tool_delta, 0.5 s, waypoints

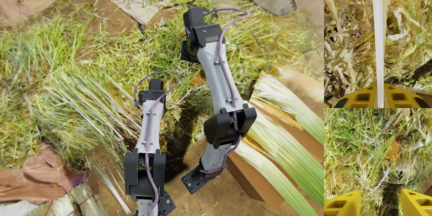R 128 569 439, 10 89 44, 97 0 -23, 42. L -38 743 227, -7 100 3, 67 3 74, 6. Camera 998, 0 94 35, 100 0 0

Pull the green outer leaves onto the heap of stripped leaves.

R498488498503501500499 L500492432496498513496
